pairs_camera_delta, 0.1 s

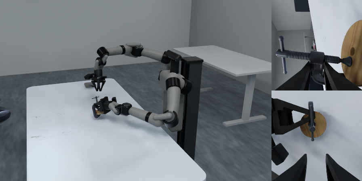R -250 -6 1876, 2 100 7, -78 -3 62, 28. L -264 97 1840, -82 2 57, 19 95 24, 20. Base. Camera 823, 0 -94 -34

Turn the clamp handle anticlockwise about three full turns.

R: position x=+1 y=-2 z=-6 rotation rx=-0.4 ry=-0.3 rz=+0.2 grip=+1 | L: position x=-1 y=-11 z=+3 rotation rx=-1.0 ry=+0.2 rz=+3.8 grip=-20 | base forward=+0 left=+0 turn_left=+0.0
